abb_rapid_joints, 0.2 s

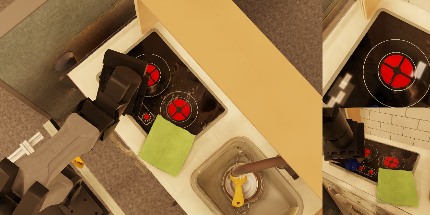R joints 13 72 28 -11 -10 -14, 248 77 91, 51 30 -81, 50 -87 0, 54. Camera 162 -168 1344, 10 13 -99, 75 -66 -1
MoveAbsJ [12.9,71.8,27.6,-11.0,-10.0,-13.9], vmax, fine, tool0;
g_MoveTo 54.2;

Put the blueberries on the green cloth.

MoveAbsJ [12.8,72.9,27.7,-11.0,-10.2,-13.9], vmax, fine, tool0;
g_MoveTo 48.8;
